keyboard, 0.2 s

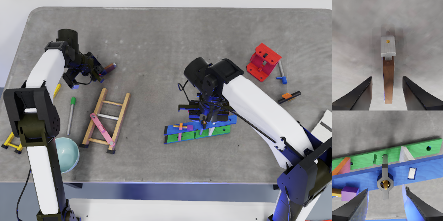R 117 697 284, 1 100 -2, 100 -1 -5, 35. L -243 807 536, 38 87 32, -62 -2 79, 31. Camera 839, 0 91 41, 100 0 0

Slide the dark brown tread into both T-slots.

L> d2 f5 w3 x1
